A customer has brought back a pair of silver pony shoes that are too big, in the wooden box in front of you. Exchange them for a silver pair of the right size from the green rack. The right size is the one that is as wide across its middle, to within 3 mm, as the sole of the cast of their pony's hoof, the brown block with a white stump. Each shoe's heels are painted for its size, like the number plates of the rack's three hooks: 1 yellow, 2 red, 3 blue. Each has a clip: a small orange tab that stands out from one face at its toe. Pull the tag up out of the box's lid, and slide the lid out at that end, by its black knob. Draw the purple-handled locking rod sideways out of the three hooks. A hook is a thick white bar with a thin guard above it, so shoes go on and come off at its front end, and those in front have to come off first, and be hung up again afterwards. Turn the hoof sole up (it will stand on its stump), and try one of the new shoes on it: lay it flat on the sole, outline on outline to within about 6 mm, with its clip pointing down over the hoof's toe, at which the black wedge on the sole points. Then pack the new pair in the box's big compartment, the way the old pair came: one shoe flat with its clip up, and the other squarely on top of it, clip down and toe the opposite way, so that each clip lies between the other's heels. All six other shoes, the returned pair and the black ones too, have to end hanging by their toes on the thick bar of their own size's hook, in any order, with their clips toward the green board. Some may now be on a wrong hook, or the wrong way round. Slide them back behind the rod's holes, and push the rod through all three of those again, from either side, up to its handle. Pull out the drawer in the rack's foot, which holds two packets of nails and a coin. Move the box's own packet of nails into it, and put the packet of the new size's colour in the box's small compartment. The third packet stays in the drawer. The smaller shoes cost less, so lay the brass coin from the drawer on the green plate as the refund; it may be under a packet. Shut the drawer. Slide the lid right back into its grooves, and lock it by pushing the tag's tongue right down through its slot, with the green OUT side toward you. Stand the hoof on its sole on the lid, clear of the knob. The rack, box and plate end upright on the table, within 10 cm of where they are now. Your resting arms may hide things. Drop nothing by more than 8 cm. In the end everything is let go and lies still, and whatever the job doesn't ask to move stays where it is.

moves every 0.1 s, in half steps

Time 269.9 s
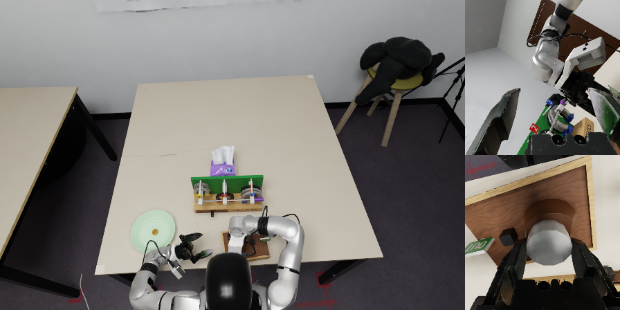C556 R496772331502600499401502514046e536712322 L468740321591463516540581458081e416745282

hold
hold
hold
R500500500500500500517
R500500500500500500517
R500500500500500500514
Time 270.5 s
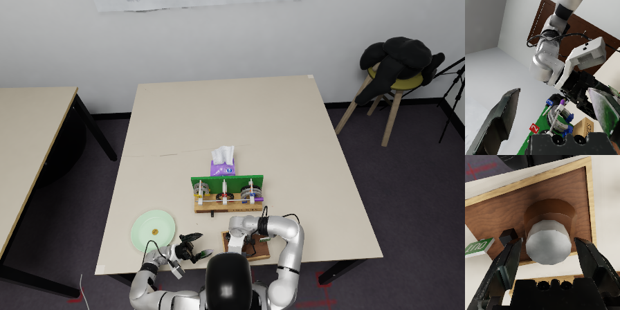C556 R496772331502600499401502514061e536712322 L468740321591463516540581458081e416745282

hold
hold
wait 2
R500476500
R501452499
R511432500
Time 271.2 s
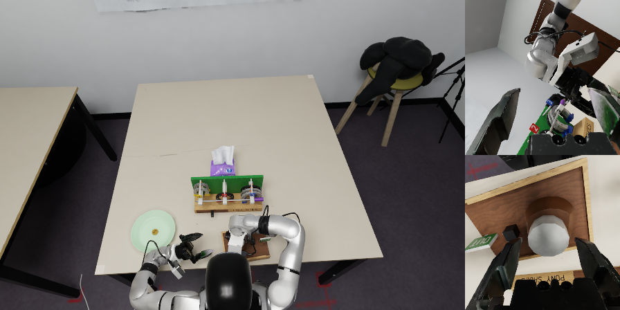C556 R496768331502600499401502514062e537709321 L468740321591463516540581458081e416745282

R521428499
R530428499
R533428499e526450472
R521454499e515462481
R511484497
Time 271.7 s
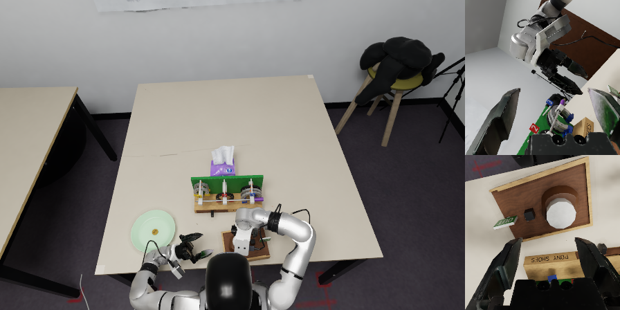C556 R502754331502600500401502513062e542700317 L468740321591463516540581458081e416745282

R504502499
hold
hold
hold
hold
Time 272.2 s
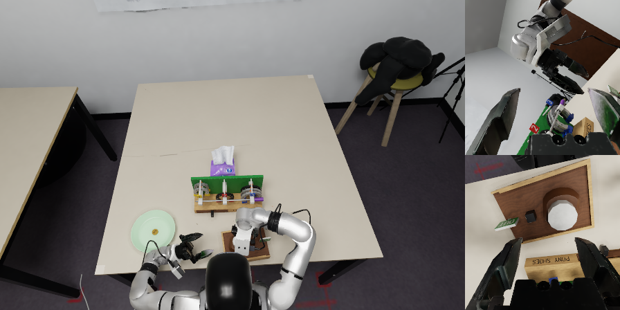C556 R502754331502600499401502514062e542700317 L468740321591463516540581458081e416745282

hold
hold
hold
hold
hold
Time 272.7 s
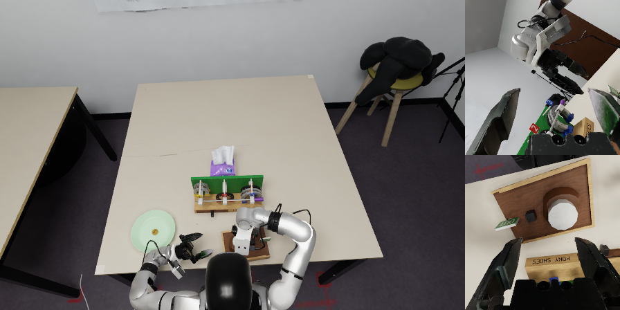C556 R502754331502600499401502514062e542700317 L468740321591463516540581458081e416745282

hold
hold
hold
hold
hold
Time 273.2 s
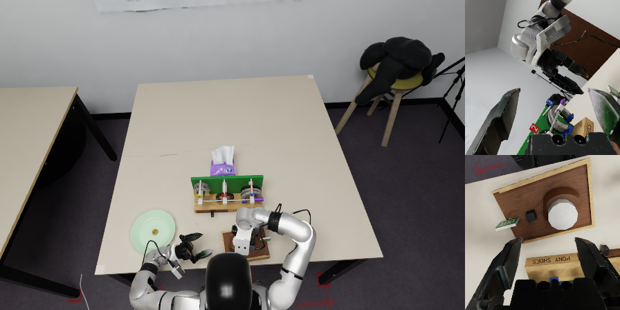C556 R502754331502600499401502514062e542700317 L468740321591463516540581458081e416745282

hold
hold
hold
hold
hold
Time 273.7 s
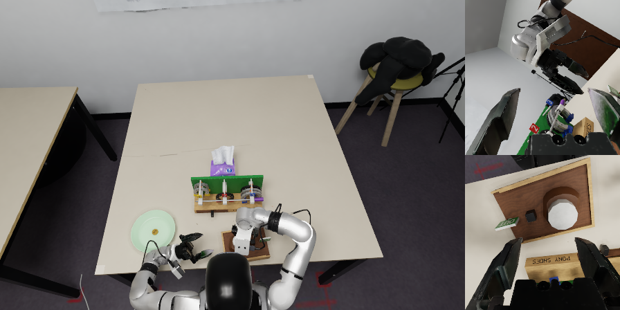C556 R502754331502600499401502514062e542700317 L468740321591463516540581458081e416745282

done
